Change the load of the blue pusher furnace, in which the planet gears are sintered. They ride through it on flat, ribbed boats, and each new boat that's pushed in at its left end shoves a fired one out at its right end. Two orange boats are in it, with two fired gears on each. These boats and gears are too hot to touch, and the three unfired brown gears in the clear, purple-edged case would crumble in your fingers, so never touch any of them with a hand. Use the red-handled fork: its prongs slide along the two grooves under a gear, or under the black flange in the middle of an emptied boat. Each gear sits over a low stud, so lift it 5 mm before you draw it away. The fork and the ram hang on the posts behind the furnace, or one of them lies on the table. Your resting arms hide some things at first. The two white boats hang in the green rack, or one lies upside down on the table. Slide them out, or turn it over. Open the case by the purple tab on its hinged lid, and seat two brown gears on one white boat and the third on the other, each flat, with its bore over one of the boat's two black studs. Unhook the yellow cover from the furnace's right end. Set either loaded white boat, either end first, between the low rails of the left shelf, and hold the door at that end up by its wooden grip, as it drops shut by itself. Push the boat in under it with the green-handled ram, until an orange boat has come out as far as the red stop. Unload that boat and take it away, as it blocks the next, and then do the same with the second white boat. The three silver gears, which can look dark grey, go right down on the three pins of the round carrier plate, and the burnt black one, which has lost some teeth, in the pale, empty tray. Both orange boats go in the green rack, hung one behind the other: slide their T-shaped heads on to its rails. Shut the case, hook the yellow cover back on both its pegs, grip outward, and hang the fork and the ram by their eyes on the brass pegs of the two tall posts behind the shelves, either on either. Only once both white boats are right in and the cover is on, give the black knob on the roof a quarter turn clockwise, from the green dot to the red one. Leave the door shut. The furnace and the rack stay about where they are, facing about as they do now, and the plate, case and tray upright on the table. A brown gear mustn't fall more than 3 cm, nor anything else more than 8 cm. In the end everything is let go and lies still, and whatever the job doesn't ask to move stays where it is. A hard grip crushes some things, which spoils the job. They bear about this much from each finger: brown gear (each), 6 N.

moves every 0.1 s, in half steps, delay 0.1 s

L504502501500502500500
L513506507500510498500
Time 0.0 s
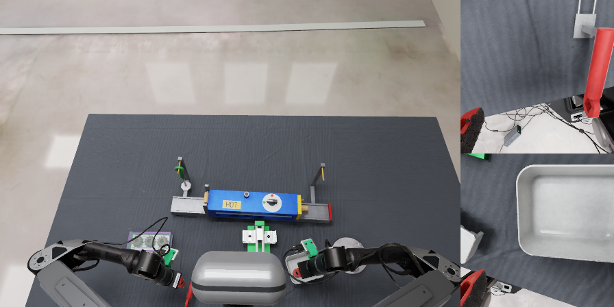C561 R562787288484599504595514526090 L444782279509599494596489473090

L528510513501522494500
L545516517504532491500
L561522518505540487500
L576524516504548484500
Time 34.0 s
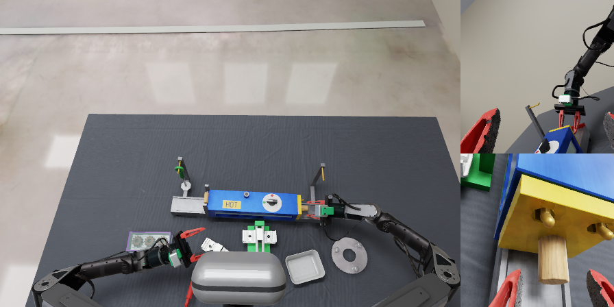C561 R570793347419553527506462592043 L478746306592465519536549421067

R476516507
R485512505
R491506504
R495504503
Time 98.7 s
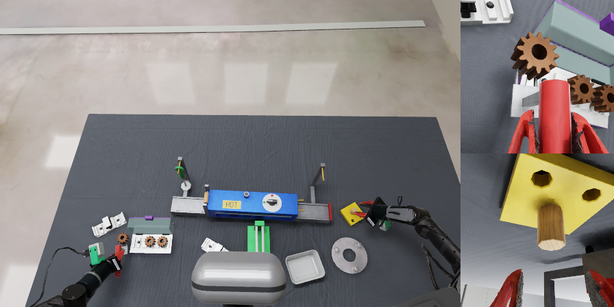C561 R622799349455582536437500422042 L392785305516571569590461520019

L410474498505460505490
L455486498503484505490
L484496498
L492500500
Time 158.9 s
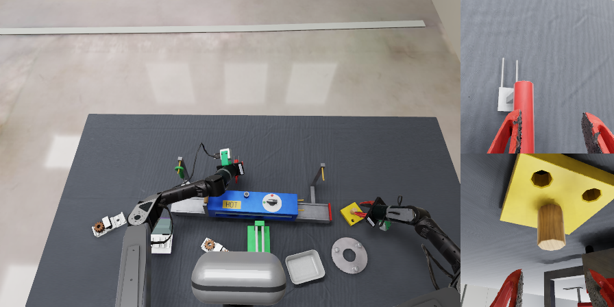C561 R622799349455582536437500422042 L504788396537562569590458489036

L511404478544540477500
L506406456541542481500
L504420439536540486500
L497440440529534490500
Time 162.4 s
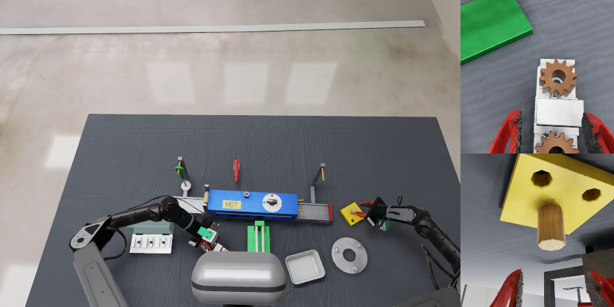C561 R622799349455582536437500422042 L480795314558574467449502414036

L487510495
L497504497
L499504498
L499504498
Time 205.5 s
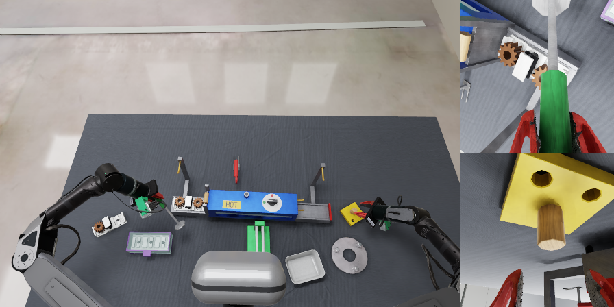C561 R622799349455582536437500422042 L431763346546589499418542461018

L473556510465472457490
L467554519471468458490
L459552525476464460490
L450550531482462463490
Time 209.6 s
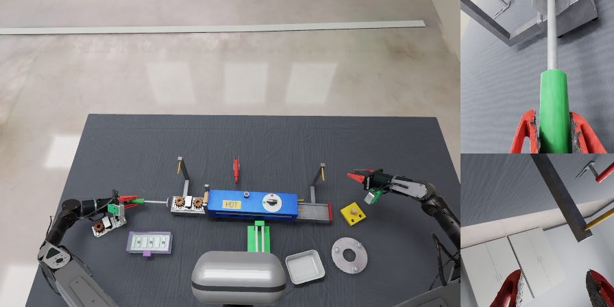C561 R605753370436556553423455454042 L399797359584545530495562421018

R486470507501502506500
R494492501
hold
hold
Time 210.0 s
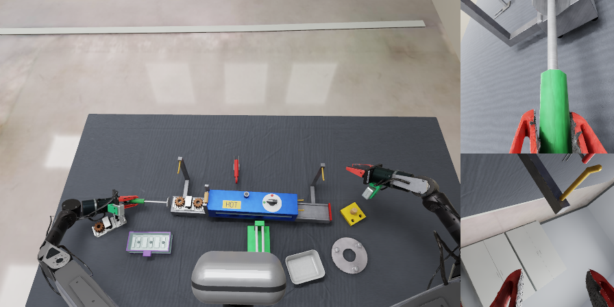C561 R602747371433552553426450456042 L399797359584545530495562421018

hold
R495496503499500504500
R483490510498502510500
R463480520494506519500
R442472530491510529500
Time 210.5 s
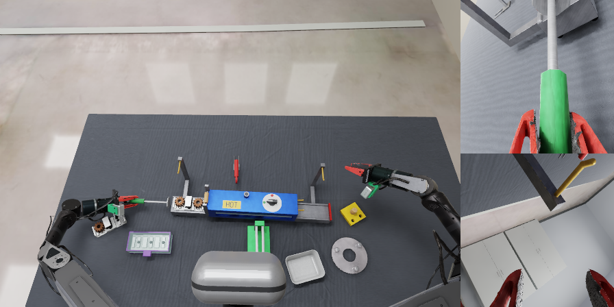C561 R600745373431549554428444459042 L399797359584545530495562421018

R424462538487512538500
R409456540483512547500
R397452544477512554500
R391452547470514559500
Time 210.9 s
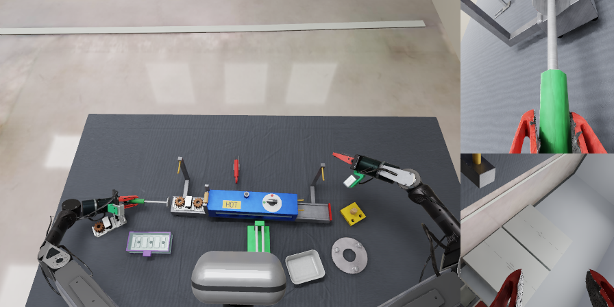C561 R584735382425531558448418475042 L399797359584545530495562421018

R386452548463516563500
R381458546456516568500
R377466545448514572500
R375476543440514572500
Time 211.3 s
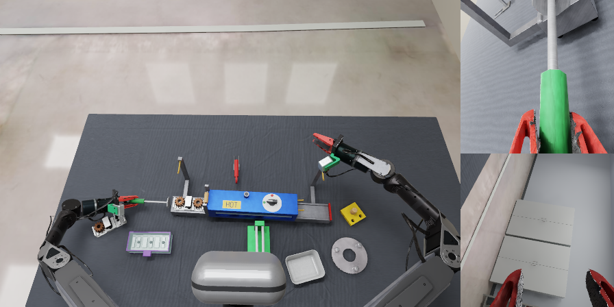C561 R564725392423510563495401510042 L399797359584545530495562421018

R372490538432514573500
R370504531428514570500
R367522523421514568500
R364538510416514563500
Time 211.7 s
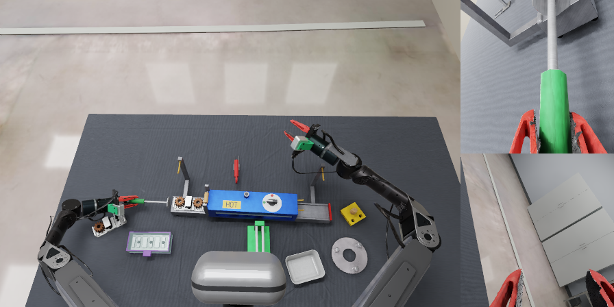C561 R541725401429506570548431554042 L399797359584545530495562421018

R362554495413514556500
R361566478410514551500
R363576462410514545500
R365582444411516537500
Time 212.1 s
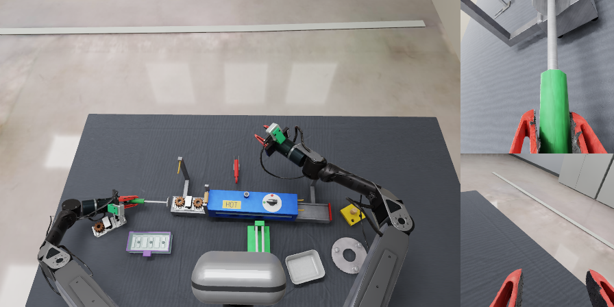C561 R517737399434526570573500569042 L399797359584545530495562421018

R371586427414516527500
R379586410417514520500
R391580401421514513500
R405574394425514505500
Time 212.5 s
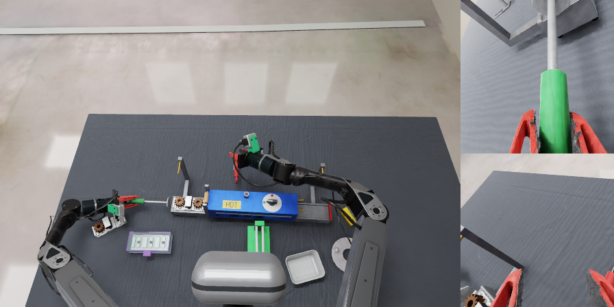C561 R496754383437554555577549541042 L399797359584545530495562421018

R418564391432512501500
R433556392441510497500
R447548400450510495500
R459538412459508492500
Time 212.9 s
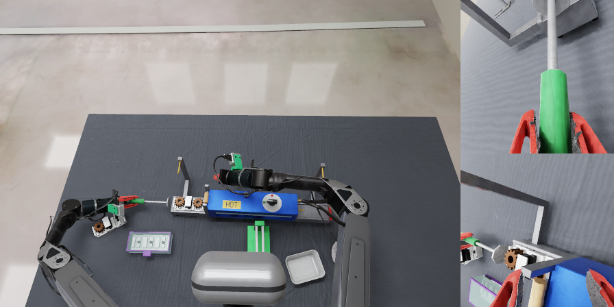C561 R484765365441573535580559511042 L399797359584545530495562421018

R470528427467504492500
R478520446477502493500
R487512466487502495500
R491506484
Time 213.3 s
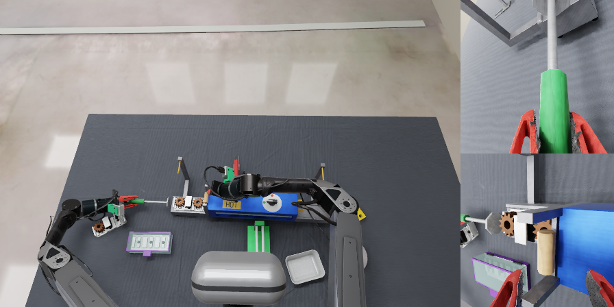C561 R479770353446582522583556495042 L399797359584545530495562421018

R497502493
R499502496
R499502496
R499502498
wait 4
R493510504502500500488
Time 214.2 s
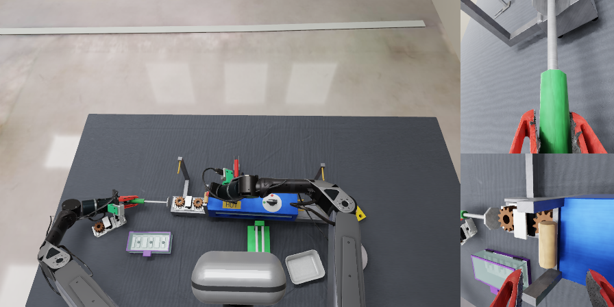C561 R479770352447582520583555494042 L399797359584545530495562421018

R486516509504498501488
R482522508502498500493
R482520508
R482520506
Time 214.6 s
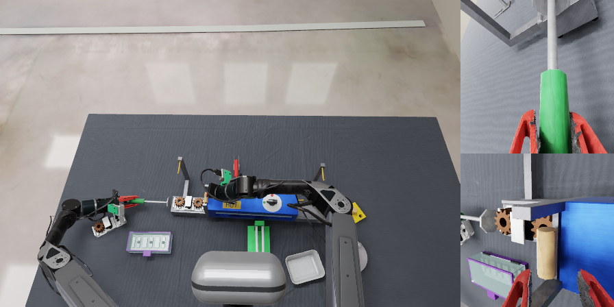C561 R477774352447583520584555494031 L399797359584545530495562421018

R482518506
R484520507
R484520507
R488514506
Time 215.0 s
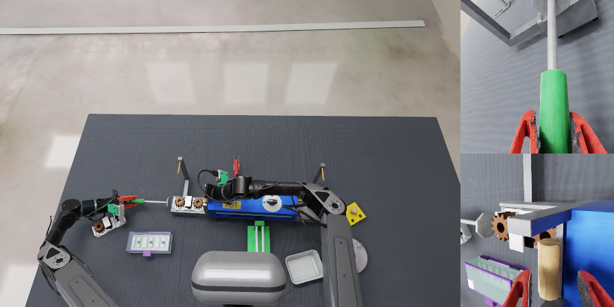C561 R473778354447583520584555494031 L399797359584545530495562421018

R493506504
R495502503
R497504503
R498504501
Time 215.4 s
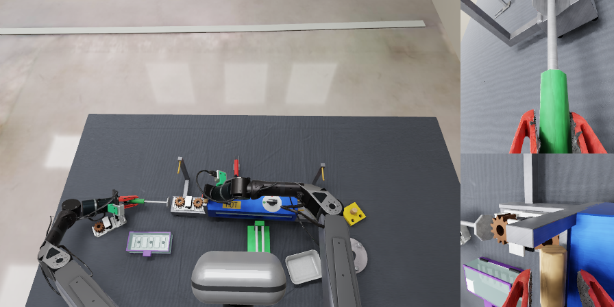C561 R472779354447582520583555495031 L399797359584545530495562421018

R500504502
R500504502502500500470
R500504502500500500470
R500502500500500500484
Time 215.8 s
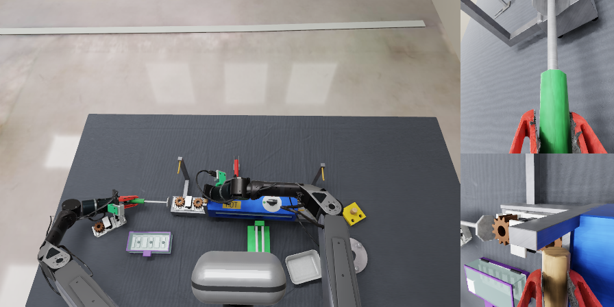C561 R472779354446582521583555495017 L399797359584545530495562421018

R500500502502500500484
R500502500500500500484
R502490500
R504478501
R505472503
R502464500
R500462498
R500468498
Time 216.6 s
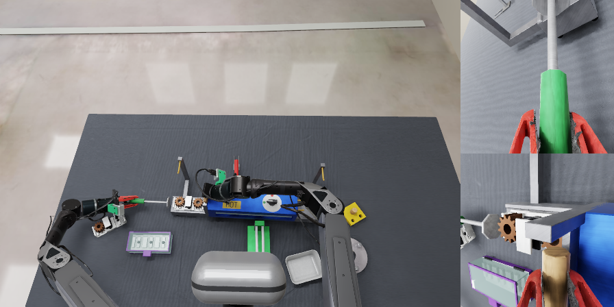C561 R472776354447582520583555495017 L399797359584545530495562421018

R500468498
R500464498
R500466498
R500468498
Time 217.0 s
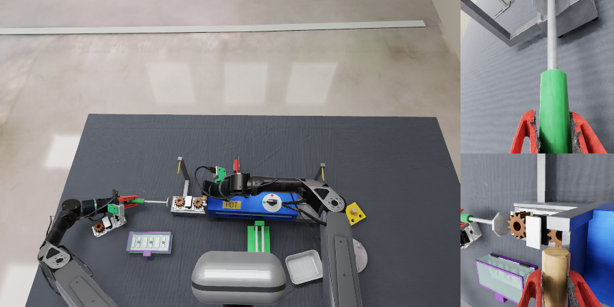C561 R472771354447582520583555495017 L399797359584545530495562422018

R500466498
R500466498
R500478498
R500488498
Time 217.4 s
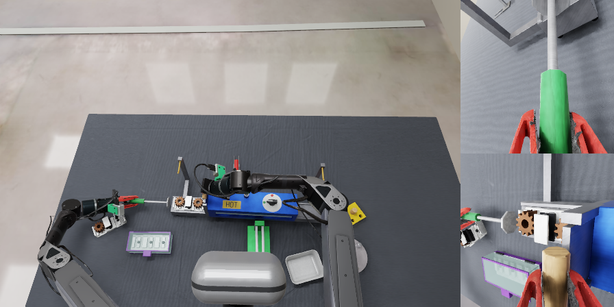C561 R472766354447582520583555495017 L399797359584545530495562422018

R500492498
R500492498
R500494498
hold
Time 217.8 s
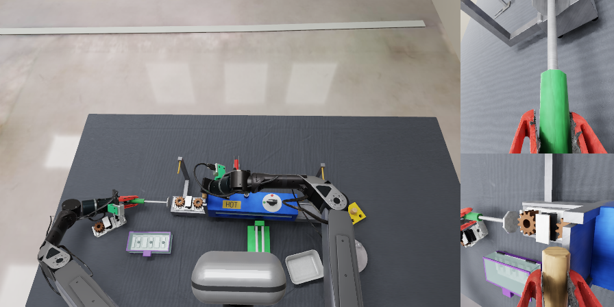C561 R472765354447582521583555495017 L399797359584545530495562422018

hold
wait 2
L510500502
L518500504497500497490
L516502502
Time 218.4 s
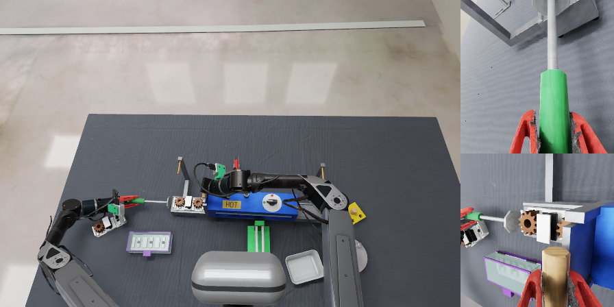C561 R472765354446582521583556495017 L400797359584545530495561421018

L513502499
L513502497
L513502497
L513502497
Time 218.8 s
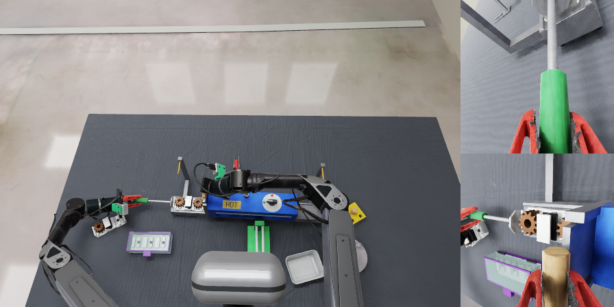C561 R472765354446582521583556495017 L403797359584545530495561421018

L522502495
L528502494
L530500495
L526502496
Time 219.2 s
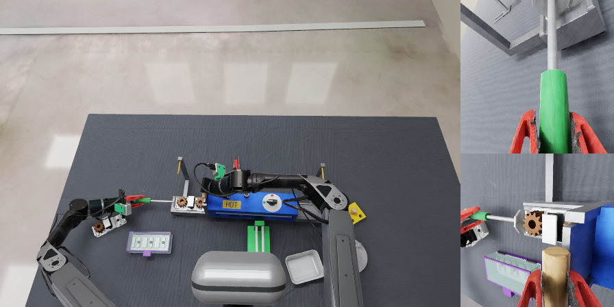C561 R472765354446582521583556495017 L406797359584545530496561421018

L524502495
L524504495
L524504495
L524504495
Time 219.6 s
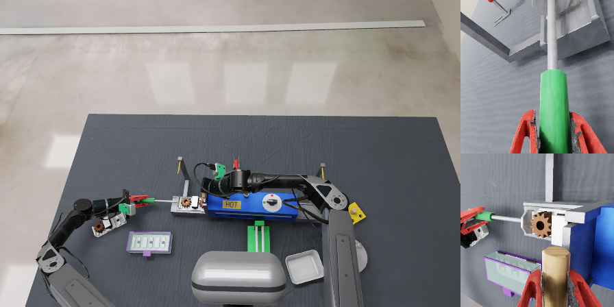C561 R472765354446582521583556495017 L411797359584545531496561421018

L524504493
L526504494
L524506493
L526506494
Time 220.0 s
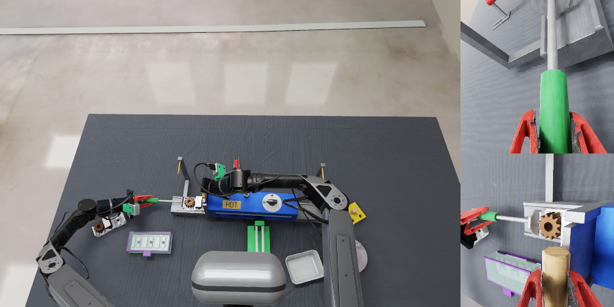C561 R472765354446582521583556495017 L414797359584545531496561421018

L528504492
L530504493
L528504492
L528504492
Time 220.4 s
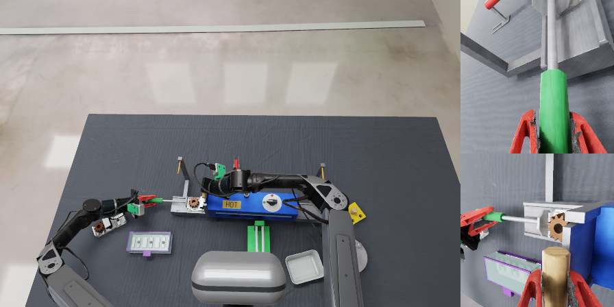C561 R472765354446582521583556495017 L419797359584545531496562421018

L530504493
L530504493
L528504492
L522504495
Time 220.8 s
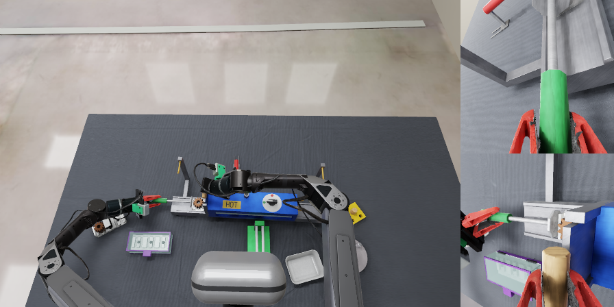C561 R472765354446582521583556495017 L424797359584545531496562421018

L520504494
L524504493
L526504494
L518504494
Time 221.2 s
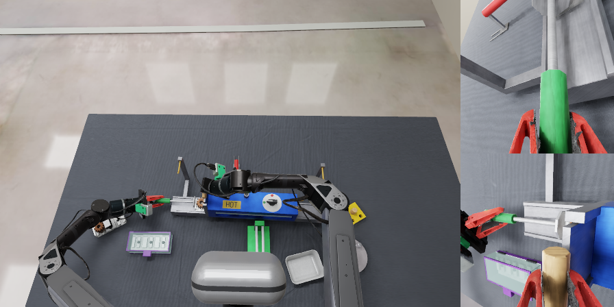C561 R472765354446582521583556495017 L426797359584545531496562421018

L518504494
L522504495
L522504493
L520504494
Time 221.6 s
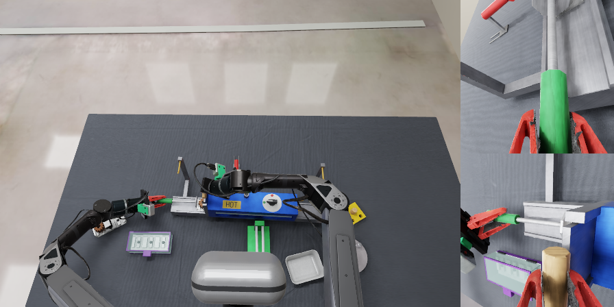C561 R472765354446582521583556495017 L428797358584545531496562421018

L520504494
L520506494
L522504493
L524504493
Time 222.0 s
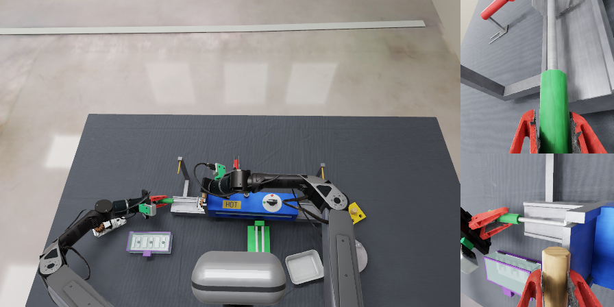C561 R472765354446582521583556495017 L429797359583545532496562421018

L525504491
L528504492
L528504492
L531504491
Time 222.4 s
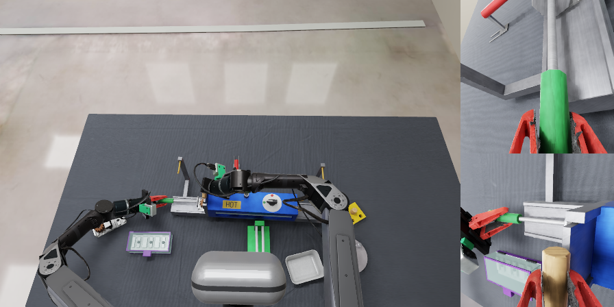C561 R472765354446582521583556495017 L429797359583546532496562421018

L531502491
L533502491
L533502491
L535502492
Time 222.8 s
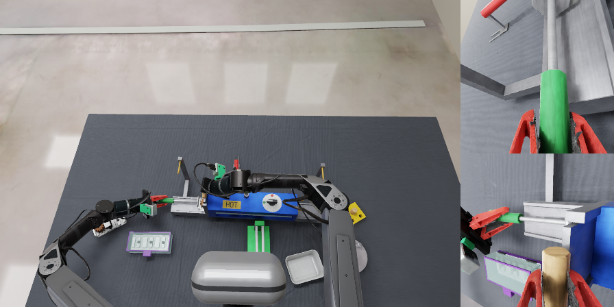C561 R472765354446582521583556495017 L430797359583546533496562422018

L535502492
L535502492
L535502492
L537502490499504498490
